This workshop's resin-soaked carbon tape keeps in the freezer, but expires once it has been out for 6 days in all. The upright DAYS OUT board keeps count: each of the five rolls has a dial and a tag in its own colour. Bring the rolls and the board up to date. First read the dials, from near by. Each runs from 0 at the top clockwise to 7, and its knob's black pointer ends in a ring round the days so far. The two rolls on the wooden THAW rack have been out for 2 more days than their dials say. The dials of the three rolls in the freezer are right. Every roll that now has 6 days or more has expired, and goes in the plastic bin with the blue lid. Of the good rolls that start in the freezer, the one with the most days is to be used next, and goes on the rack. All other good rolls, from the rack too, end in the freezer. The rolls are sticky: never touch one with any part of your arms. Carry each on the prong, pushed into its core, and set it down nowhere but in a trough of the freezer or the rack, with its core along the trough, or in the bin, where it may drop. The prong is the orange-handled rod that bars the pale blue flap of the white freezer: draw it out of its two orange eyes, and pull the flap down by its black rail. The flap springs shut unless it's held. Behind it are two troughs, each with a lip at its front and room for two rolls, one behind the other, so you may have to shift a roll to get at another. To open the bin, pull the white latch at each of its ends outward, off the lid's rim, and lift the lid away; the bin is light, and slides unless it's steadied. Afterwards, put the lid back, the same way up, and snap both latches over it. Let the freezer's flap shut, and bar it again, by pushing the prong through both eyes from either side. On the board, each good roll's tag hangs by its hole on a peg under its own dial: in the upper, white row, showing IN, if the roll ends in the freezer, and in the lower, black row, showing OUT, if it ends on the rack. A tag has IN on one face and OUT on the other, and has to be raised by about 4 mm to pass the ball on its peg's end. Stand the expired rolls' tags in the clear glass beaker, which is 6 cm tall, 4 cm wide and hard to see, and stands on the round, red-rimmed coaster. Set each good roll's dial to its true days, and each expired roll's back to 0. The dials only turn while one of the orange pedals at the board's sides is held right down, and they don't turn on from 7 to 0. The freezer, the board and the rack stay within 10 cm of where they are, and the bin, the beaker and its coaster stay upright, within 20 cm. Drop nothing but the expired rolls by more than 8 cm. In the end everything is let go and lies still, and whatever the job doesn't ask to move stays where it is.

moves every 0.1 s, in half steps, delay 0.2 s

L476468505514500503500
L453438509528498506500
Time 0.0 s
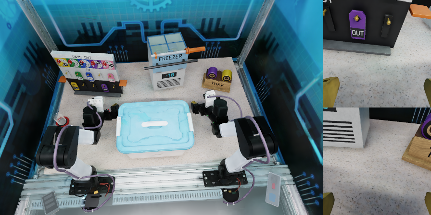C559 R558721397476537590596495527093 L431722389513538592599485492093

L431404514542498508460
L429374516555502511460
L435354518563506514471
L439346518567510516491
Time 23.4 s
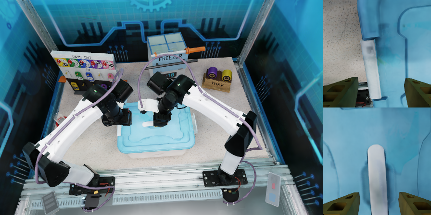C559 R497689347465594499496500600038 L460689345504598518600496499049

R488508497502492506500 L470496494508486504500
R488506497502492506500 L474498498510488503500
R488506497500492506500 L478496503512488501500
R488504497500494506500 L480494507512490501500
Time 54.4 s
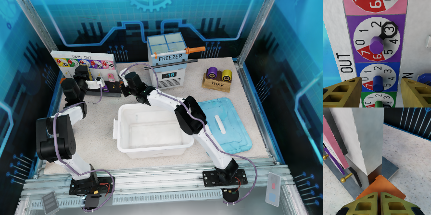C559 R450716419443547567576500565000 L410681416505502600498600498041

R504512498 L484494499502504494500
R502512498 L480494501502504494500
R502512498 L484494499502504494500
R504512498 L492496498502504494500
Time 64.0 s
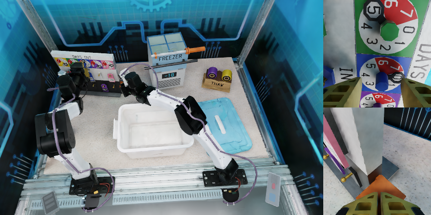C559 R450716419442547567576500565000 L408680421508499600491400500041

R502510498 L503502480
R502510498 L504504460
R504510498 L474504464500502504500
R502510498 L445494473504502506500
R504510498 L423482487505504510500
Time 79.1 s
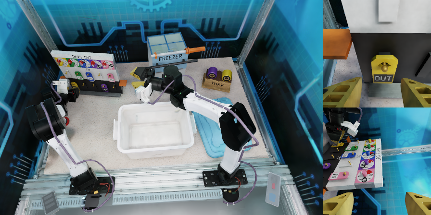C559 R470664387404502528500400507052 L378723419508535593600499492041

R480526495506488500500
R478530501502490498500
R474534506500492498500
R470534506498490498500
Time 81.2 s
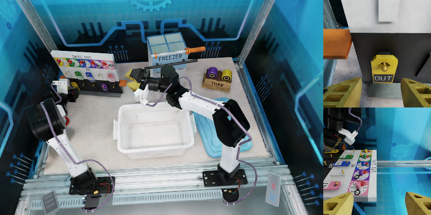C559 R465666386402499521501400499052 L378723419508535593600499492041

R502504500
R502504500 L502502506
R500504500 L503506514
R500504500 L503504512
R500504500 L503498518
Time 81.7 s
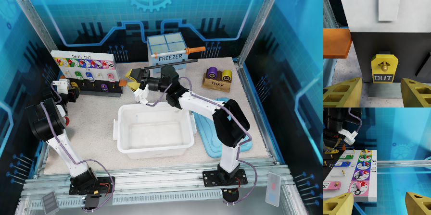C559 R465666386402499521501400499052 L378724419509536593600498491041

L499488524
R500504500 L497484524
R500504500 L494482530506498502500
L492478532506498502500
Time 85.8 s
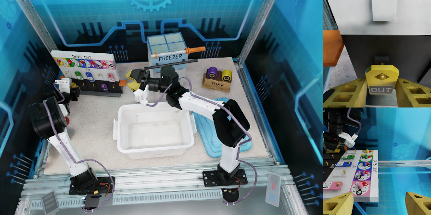C559 R465666386402500521500400500052 L379724422507534594600500492029

L503500476
L503500476
L505500482
L504496492
L506490498
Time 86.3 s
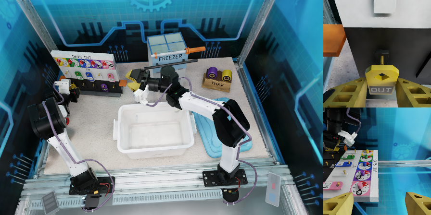C559 R465666386402500521500400500052 L378726419508535593600498493029

L504488500
L502494500
hold
hold
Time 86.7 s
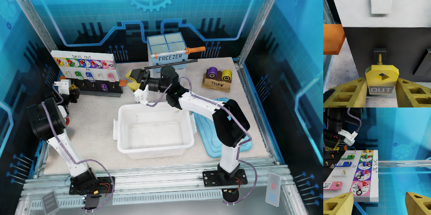C559 R465666386402500521500400500052 L379724419509535593600499491029

hold
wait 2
L497488482
L496476464
L513456453499500490500
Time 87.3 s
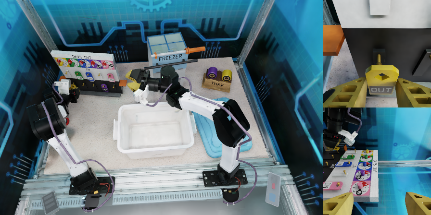C559 R465666386402500521500400500052 L379724418509535593600498491029

L527442453499502482500
L554436459496504468500
L575438458493504455500
L589442457487502445500
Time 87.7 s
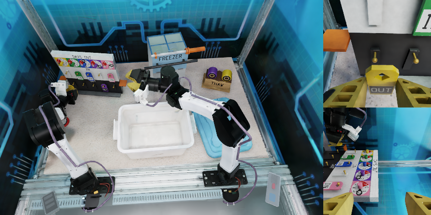C559 R465666386402500521500400500052 L381716411510534593599496491029

L597444456485502441500
L603444456484504437500
L601446454484504435500
L597448454482504435500
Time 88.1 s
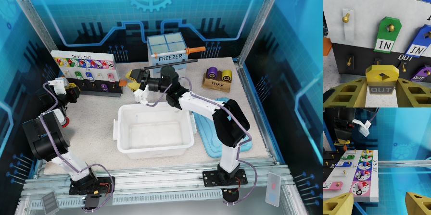C559 R465666386402500521500400500052 L394701403519532593596473490029

L599450454480504433500
L597452458480504433500
L594454461480504435500
L588460467480502435500
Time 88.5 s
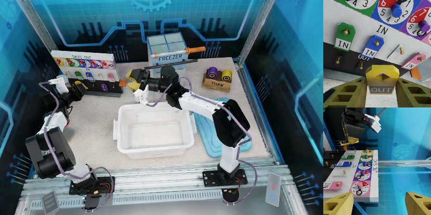C559 R465666386402500521500400500052 L409689396530528591584447489029

L584464473480502435500
L579468481480502435500
L575470488482502435500
L571470492484504437500
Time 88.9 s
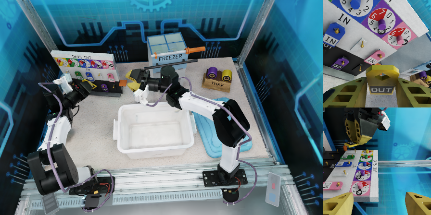C559 R465666386402500521500400500052 L422680391540523589566425490029

L568464496486502437500
L566452500492502439500
L566442500496500440500
L562440502497498442500
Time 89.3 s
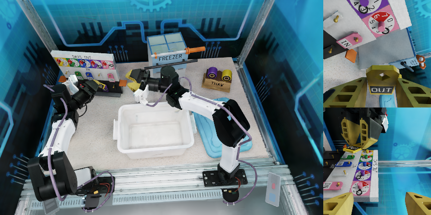C559 R465666386402500521500400500052 L434677389550519585540408497029

L556440503499494444500
L546444507501492450500
L534450508502490460500
L521456511504490466500
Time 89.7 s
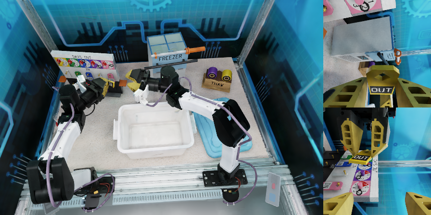C559 R465666386402500521500400500052 L446671387557509582515401501029

L507464512505488476500
L505470510507488484500
L506476508507490490500
L510478507506490492500
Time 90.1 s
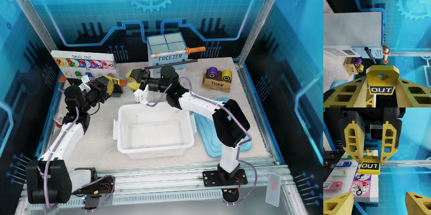C559 R465666386402500521500400500052 L450668387557504582503400503029

L512478507508490492500
L512480507508490492500
L510482507506490494500
L504480508508490494500
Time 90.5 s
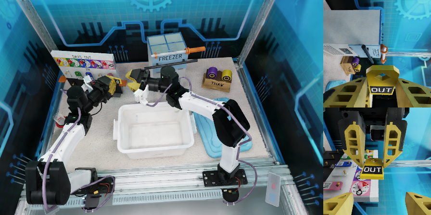C559 R465666386402500521500400500052 L453668386557503582501400503029

L497478510508490494500
L495480510508490496500
L495482510508492496500
L495482510508492496500
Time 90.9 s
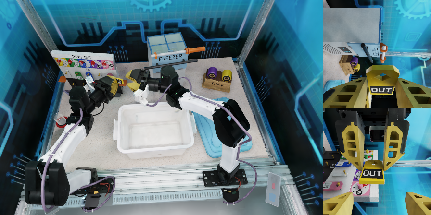C559 R465666386402500521500400500052 L454668386556503583501400503029

L496482508508492496500
L496484508506494496500
L498488506504496498500
L498494504
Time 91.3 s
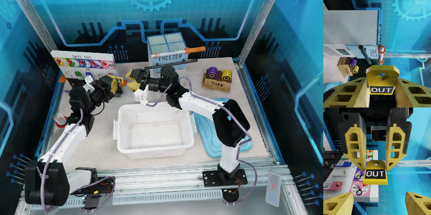C559 R465666386402500521500400500052 L454666387555500584500400501029

hold
hold
hold
hold
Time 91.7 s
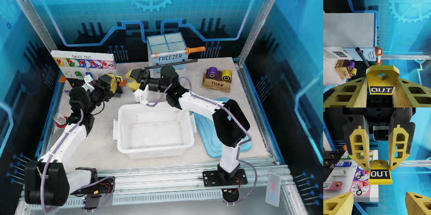C559 R465666386402500521500400500052 L453665387553499585499400499029

R488500501
R478500505
R480498505
R472498506
R469502510
R465504514
R463516518
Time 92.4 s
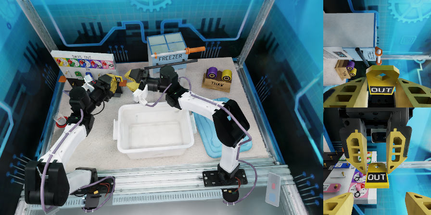C559 R464664385402498520501400499052 L453665387553499585499400499029

R463526520
R463530520496500496500
R467528518
R473524516
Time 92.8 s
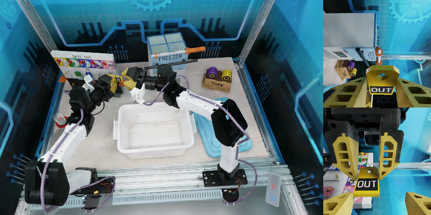C559 R461663385402498519502400498052 L453665387553499585499400500029

R477522513
R477522513
R477522513
R481522511 L504498498
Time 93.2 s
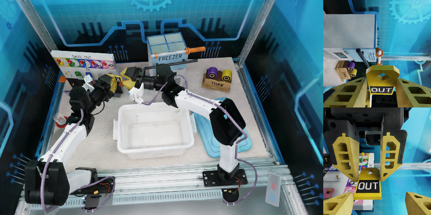C559 R460663386402498519502400498052 L453666388552499586499400500029

R488520505 L510498495500506500500
R492518504 L515494491502508500500
R494514502 L515492491504508500500
R494512502 L515490491504508500500
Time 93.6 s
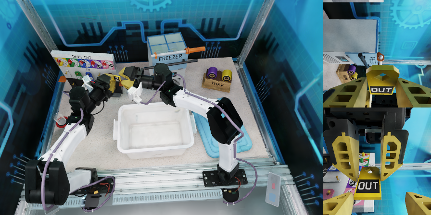C559 R458664387402498519502400498052 L451667389549501587499400501029

R496512502 L517490491504510498500
R496512500 L517490491504510498500
R496512500 L517490491504510498500
R496512500 L517490491504510498500
R496512500 L517490491504510498500
R496512500 L517490491504510498500
R496512500 L517490491504510498500
R496512500 L517490491504510498500
R496512500 L517490491504510498500
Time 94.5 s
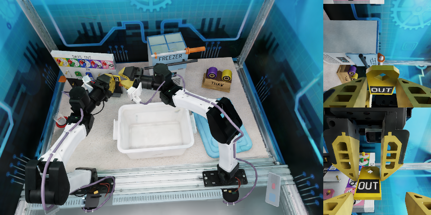C559 R458664388402498520502400498052 L451667389549501587499400501029

R494514502 L517490491504510498500
R492514504496498498500 L517490491504510498500
R490516505 L517490489504510498500
R490518505496496498500 L519490489504510498500
R490520505496494498500 L523490487504512498500
R490522505494494498500 L525490487504514498500
R490524503494492498500 L529490486504516498500
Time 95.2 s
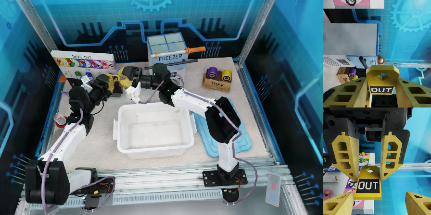C559 R456664388402497519502400498052 L449667389546501589499400501029

R492526504494492498500 L533490484504518498500
R494524502492494496500 L535490482504518498500
R496522502492494496500 L537488482504520498500
R498522500492494496500 L539488480504522498500
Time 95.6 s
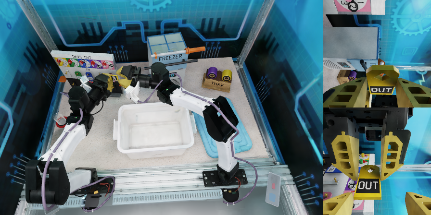C559 R455665389402497518502400497052 L448667390544501590499400502029

R498522500492494496500 L539488480504522498500
R500522500492496496500 L539488480504522498500
R500522500492496496500 L539488480504522498500
R500522500492496496500 L541488480504522498500
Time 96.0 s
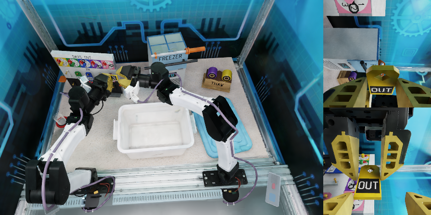C559 R455665389402497517502400497052 L448667390543501590499400502029

R500522500492496496500 L541488480504522498500
R500522500492496496500 L539488480504522498500
R500522500492496496500 L539488480504522498500
R500522498492496496500 L541488480504522498500
R500522500492496496500 L541488480504522498500
R500522500492496496500 L539488480504522498500
R500522500492496496500 L539488480504522498500
R500522498492496496500 L541488480504522498500
R500522500492496496472 L541488480504522498500
R500522500492496496472 L539486480506522498500
R500514498496496500485 L539490480504522498500
R502504496 L541490478504524498500
R502504496 L541490478504524498500
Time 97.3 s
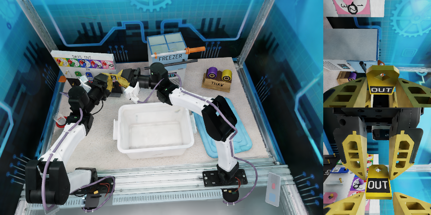C559 R455667390402500517500400500025 L448667390543501590499400502029

R502504496 L541490478504524498500
R502504496 L541490478504524498500
R502504496 L541490478504524498500
R502504496 L541490478504524498500
R502504496 L541490478504524498500
R502504496 L541490478504524498500
R502504496 L541490478504524498500
R502504496 L541490478504524498500
R502504496 L541490478504524498500
R502504496 L541490478504524498500
R502504496 L541490478504524498500
R502504496 L541490478504524498500
R502504496 L541490478504524498500
R502504496 L541490478504524498500
R510504495 L541490478504524498500
R518504493 L541490478504524498500
R518504493 L541490478504524498500
R525504491 L541490478504524498500
R529504492 L541490480504522498500
R533504492 L539490480504522498500
R537502492 L537488480506522498500
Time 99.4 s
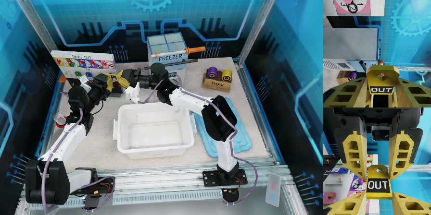C559 R455668389401499517501400499024 L448667390544502590500400502029

R539500492 L535488482506520498500
R538500494 L531488484506516498500
R534498496496500500528 L525488487506514498500
R528498498496500500528 L519488489506510498500
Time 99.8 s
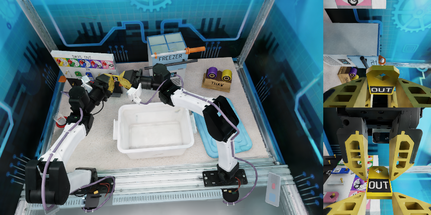C559 R457668388401499516501400499024 L450667389548502588500400502029

R522488495498498502515 L515490491504508500500
R522480495 L515498491502508500500
R522480495 L515498491502508500500
R522480497 L513498491502508500500
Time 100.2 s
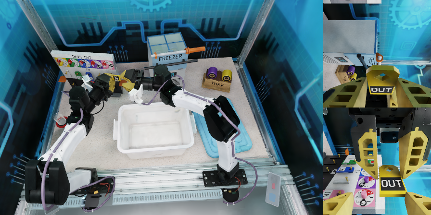C559 R458670389401500515500400500051 L451666389549500587499400500029

R522480497 L513498491502508500500
R522480497 L513498491502508500500
R522480497 L513498491502508500500
R522480497 L512498493502508500500
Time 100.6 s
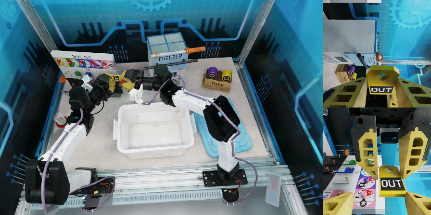C559 R458670389401500515500400500051 L451666389549500587499400500029

R522480497 L512498493502508500500
R522480497 L512498493502506500500
R522480497 L512498493502506500500
R520480497 L512498493502506500500
R520480497 L512498493502506500500
R520480497 L512498493502506500500
R522480497 L512498493502506500500
R522480497 L512498493502506500500
R522480497 L512498493502506500500
R522476497 L512498493502506500500
R522470497500502502500 L512498493502506500500
R524472497 L512498493502506500500
R522472497 L512498493502506500500
R514472499 L512498493502506500500
R506472500 L512498493502506500500
R508470500 L512498493502506500500
R502472502 L512498493502506500500
R496474502 L513500491500508502500
R492474502 L513502491500508502500
R488476503 L515504491500508502500
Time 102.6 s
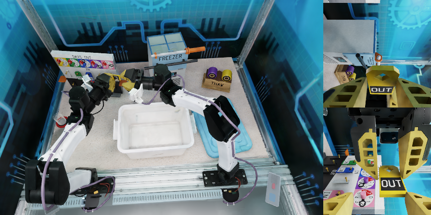C559 R458669389401501515499400500051 L451665389549499587498400499029

R484480503 L515508491498508502500
R480482503 L517510489498510502500
R484486501 L519512487496512502500
R488486499 L523514487496514504500
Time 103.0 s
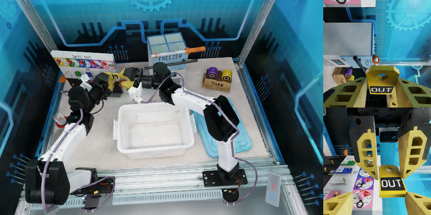C559 R457668389401501515499400500051 L450664389547497588498400498029

R490486497 L527514486496514504500
R490486497 L527514486496514504500
R492486498 L527514486496514504500
R492486498 L527514486496514504500
R492486498 L527514486496514504500
R492486498 L527514486496514504500
R492486498 L527514486496514504500
R492486498 L527514486496514504500
R492486498 L527514486496514504500
R492486498 L527514486496514504500
R492486498 L527514486496514504500
R490484497502500502500 L527514486496514504500
R488482499 L527514486496514504500
R486480499502498502500 L527514486496516504500
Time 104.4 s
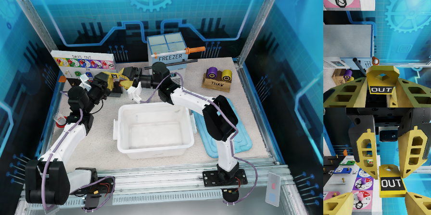C559 R456668390401501515499400500051 L449664390546497589498400498029

R486480499 L529514484496516504500
R486478497504496502500 L533514482496518504500
R486476497504496502500 L535516482496520504500
R486476497504494502500 L537516480494522504500
